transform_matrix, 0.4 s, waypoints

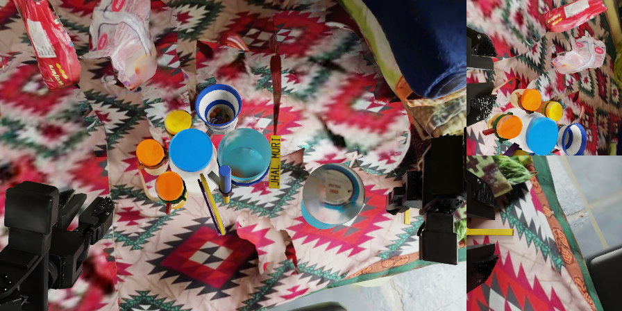R 261 -383 44, -6 -16 -98, 37 91 -18, 31. L 367 187 229, 67 -23 -71, -41 -91 -10, 17. Camera 158 6 865, 34 -8 -94, -23 -97 0
right matrix: -0.927 0.371 -0.064 0.261 0.376 0.912 -0.165 -0.383 -0.003 -0.177 -0.984 0.044; gripper: 0.031
left matrix: 0.622 -0.412 0.665 0.367 -0.359 -0.906 -0.226 0.187 0.696 -0.098 -0.711 0.229; gripper: 0.017

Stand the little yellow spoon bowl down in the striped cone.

right matrix: -0.927 0.368 -0.067 0.259 0.375 0.913 -0.164 -0.388 0.000 -0.178 -0.984 0.015; gripper: 0.032
left matrix: 0.623 -0.412 0.665 0.367 -0.358 -0.906 -0.225 0.187 0.695 -0.098 -0.712 0.229
